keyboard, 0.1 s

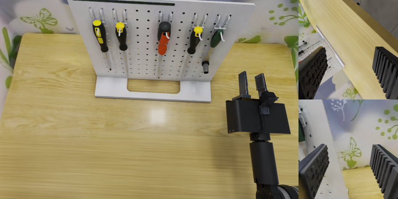R 269 466 200, 1 -2 100, 97 22 0, 44. L -257 590 -191, 58 52 62, -61 79 -9, 47. Camera 669, 2 96 29, 100 -2 0

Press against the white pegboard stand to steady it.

R> a13 r5 s1 i2 e1 l1 L> d12 f2 w22 i2 e2 j6 x1
